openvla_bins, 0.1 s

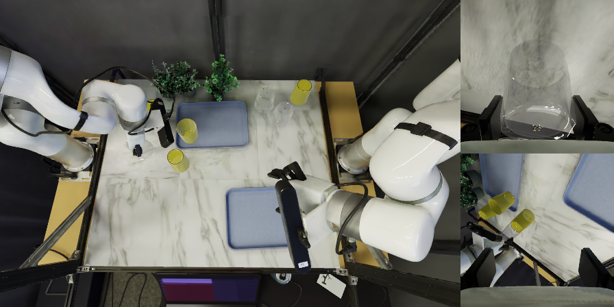R 113 92 572, -53 -9 85, 25 93 25, 89. L -351 -33 850, -32 40 86, 33 90 -29, 68. Camera 872, 0 -33 -94

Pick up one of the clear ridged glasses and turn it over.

128 128 128 128 128 128 255 128 126 123 140 138 129 133
